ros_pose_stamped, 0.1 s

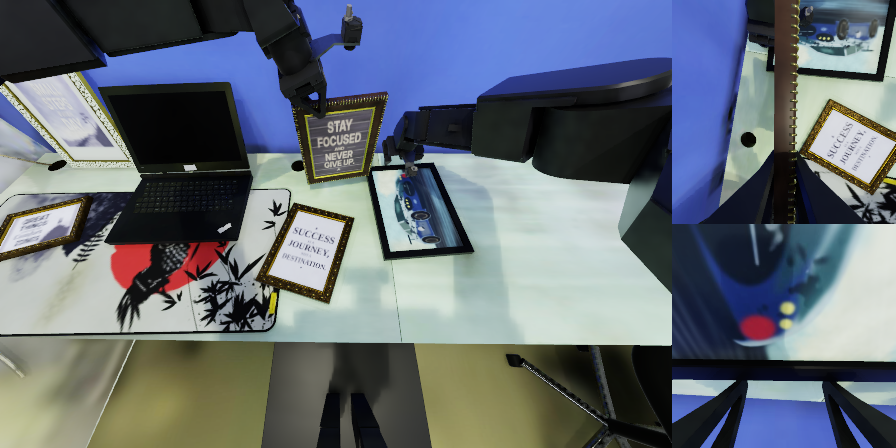R 737 -175 18, 25 1 -97, -8 100 -1, 69. L 605 57 272, 17 -32 -93, -98 -18 -11, 15. Base. Camera 219 25 495, 50 1 -86, 0 -100 -1
right_pose: {position: {x: 0.7371, y: -0.1754, z: 0.0179}, orientation: {x: -0.042, y: 0.991, z: 0.001, w: 0.128}}
right_gripper: {position: 0.0687}
left_pose: {position: {x: 0.6049, y: 0.0575, z: 0.2717}, orientation: {x: 0.749, y: -0.637, z: 0.171, w: 0.069}}
left_gripper: {position: 0.0148}
base: {forward: 0.0000, left: 0.0000, turn_left: 0.000}

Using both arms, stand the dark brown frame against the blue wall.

right_pose: {position: {x: 0.7181, y: -0.1773, z: 0.0166}, orientation: {x: -0.044, y: 0.993, z: 0.000, w: 0.112}}
right_gripper: {position: 0.0701}
left_pose: {position: {x: 0.6048, y: 0.0574, z: 0.2717}, orientation: {x: 0.748, y: -0.637, z: 0.171, w: 0.069}}
left_gripper: {position: 0.0000}
